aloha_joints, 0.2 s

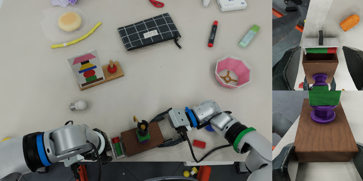R joints -48 -48 59 22 44 -17 71, 234 -54 20, -17 91 -38, 98 19 0, 70. L joints -81 70 -68 -39 102 -74 13, 208 97 51, 5 -23 -97, 98 17 1, 58. Camera 76 32 671, 43 -7 -90, -15 -99 0
[-1.409, 1.214, -1.181, -0.682, 1.789, -1.300, 0.224, 0.70, -0.834, -0.845, 1.037, 0.387, 0.772, -0.303, 1.236, 0.85]

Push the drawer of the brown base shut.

[-1.398, 1.273, -1.196, -0.708, 1.879, -1.246, 0.311, 0.70, -0.834, -0.845, 1.037, 0.387, 0.772, -0.303, 1.237, 0.70]
